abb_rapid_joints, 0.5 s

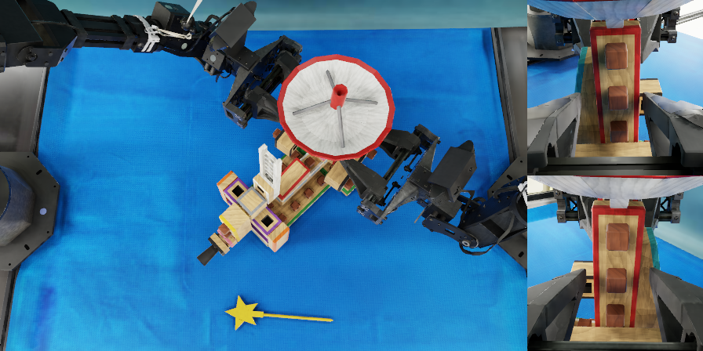R joints 14 9 65 -128 79 168, 79 -120 143, 59 80 -1, 80 -59 0, 44. L joints 37 36 10 77 -79 -42, 134 -51 147, -60 -80 1, -80 60 -2, 43. Camera -174 -5 791, 30 2 -95, 2 -100 -2
T_ROB_R: MoveAbsJ [13.9,9.0,65.1,-127.8,79.1,167.8], vmax, fine, tool0;
T_ROB_R: g_MoveTo 43.5;
T_ROB_L: MoveAbsJ [36.5,35.5,10.4,77.5,-79.2,-42.0], vmax, fine, tool0;
T_ROB_L: g_MoveTo 42.5;

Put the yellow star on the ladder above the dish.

T_ROB_R: MoveAbsJ [24.4,6.7,70.1,-118.2,82.7,168.6], vmax, fine, tool0;
T_ROB_R: g_MoveTo 43.9;
T_ROB_L: MoveAbsJ [41.8,32.7,13.3,81.3,-82.4,-42.9], vmax, fine, tool0;
T_ROB_L: g_MoveTo 43.1;
